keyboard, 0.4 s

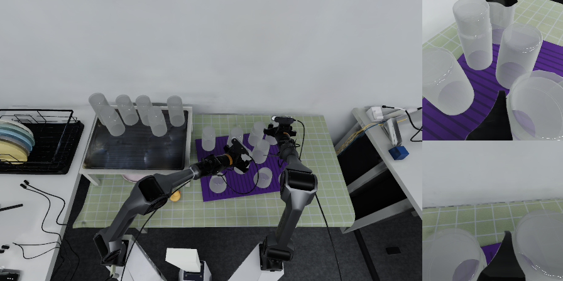R 338 942 657, 7 53 84, 100 1 -9, 60. L 171 949 497, 67 58 47, 57 0 -82, 60. Camera 1084, 2 86 52, 100 -2 0

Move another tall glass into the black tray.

R> a1 w1 x22 L> a5 r4 s1 x22
